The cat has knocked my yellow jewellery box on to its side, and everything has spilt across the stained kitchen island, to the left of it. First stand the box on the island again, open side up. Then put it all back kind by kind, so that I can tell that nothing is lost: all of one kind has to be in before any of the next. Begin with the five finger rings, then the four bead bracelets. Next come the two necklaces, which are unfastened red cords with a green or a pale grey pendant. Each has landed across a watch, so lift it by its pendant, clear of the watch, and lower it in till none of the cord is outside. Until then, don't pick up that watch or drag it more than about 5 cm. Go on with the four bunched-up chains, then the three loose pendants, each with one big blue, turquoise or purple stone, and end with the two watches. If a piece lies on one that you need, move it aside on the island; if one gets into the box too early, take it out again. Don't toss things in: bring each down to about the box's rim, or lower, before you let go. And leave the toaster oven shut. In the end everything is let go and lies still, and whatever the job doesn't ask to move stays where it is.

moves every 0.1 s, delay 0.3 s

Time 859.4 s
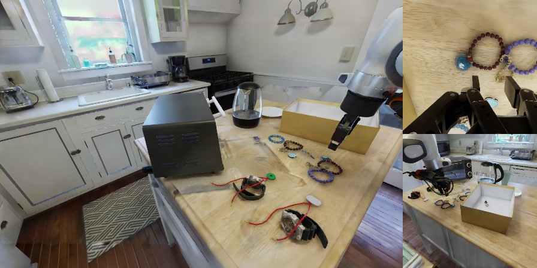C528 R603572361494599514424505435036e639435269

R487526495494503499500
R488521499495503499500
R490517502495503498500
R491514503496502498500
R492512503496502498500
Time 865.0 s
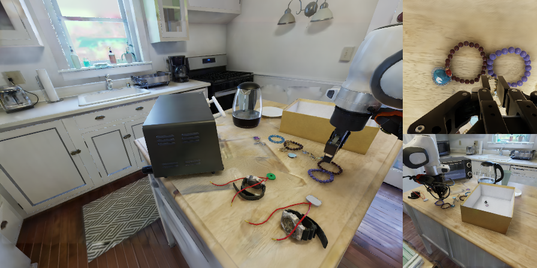C528 R598581356496600507423502436015e636435277

R460501511
R464503511
R466510511498502500490
R470515510496502499490
R472517510496502498490
R474517509495502498490
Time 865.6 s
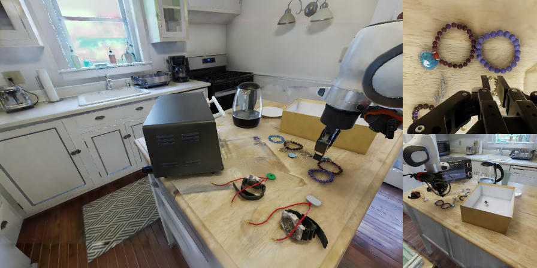C528 R590580358495599509424502435015e634436279

R477516508496502497490
R481514507496502497490
R485511506496502497490
R490511504496502496490
R494512503496502496490
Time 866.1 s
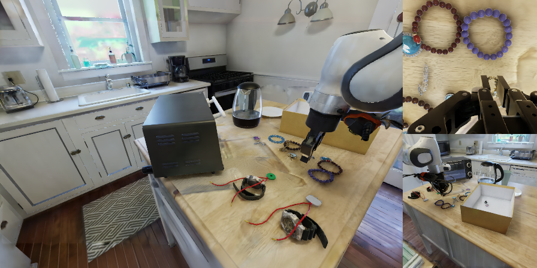C528 R582583360494600506424500435015e630438286

R496514502496502496490
R497512502496502496490
R497511502497501496490
R497509503497501496490
R497507503497501496517
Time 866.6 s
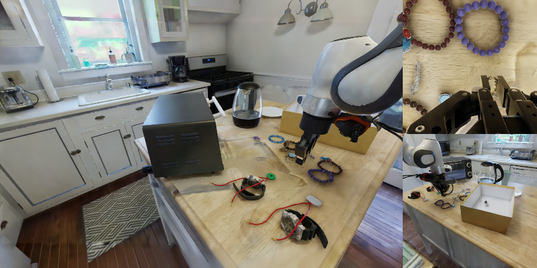C528 R580586360495600504424499435015e628439290

R498506502497502496517
R498505502498502496517
R498505502498502497508
R498505502498501497500
R498505502499501497500
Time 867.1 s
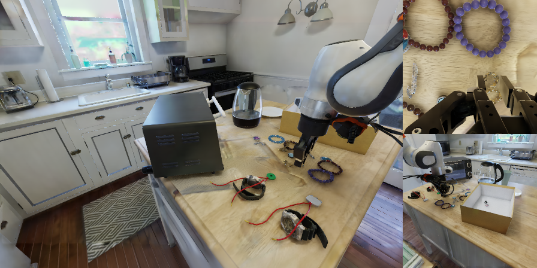C528 R580588360496600502424499435029e627440292

R498504502
R499502501
hold
hold
R502499500
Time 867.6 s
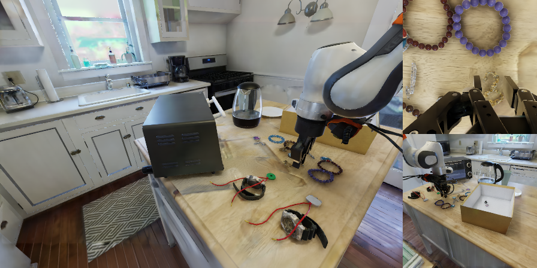C528 R579589361499600501423500436033e626440293

R502499500
R502499500
hold
hold
hold
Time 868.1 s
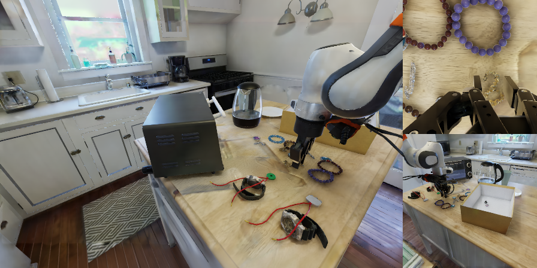C528 R579589361500600501423500436033e626441294

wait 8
R502477496505500504500
R504454492511500508500
R510454479511500508500
R516462464509500507500
R520475456506499505500
R516500461501499503500
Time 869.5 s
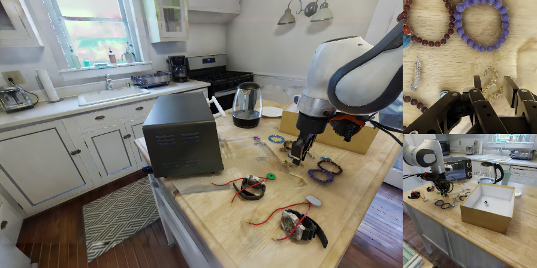C528 R579584361497600506423501436033e628439289

R510516471498499501500
R504526481496499500500
R499529488496500500500
R495524494497500500500
R494522499497500500500
